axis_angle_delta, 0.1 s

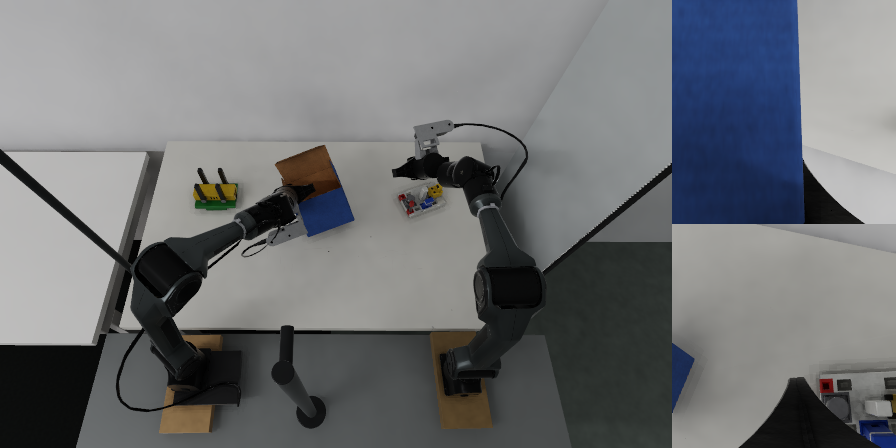R 455 -193 187, 51 32 -80, 37 -92 -13, 0. L 405 108 142, 67 4 -74, -31 93 -22, 2. Camera -160 -27 1014, 48 1 -88, 3 -100 0

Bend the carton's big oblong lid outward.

right position: -2.8 3.8 2.0; rotation: 0.48 0.24 0.85 10.1
left position: 1.5 -1.1 2.1; rotation: 0.44 -0.61 -0.65 13.5; gripper: 0.0
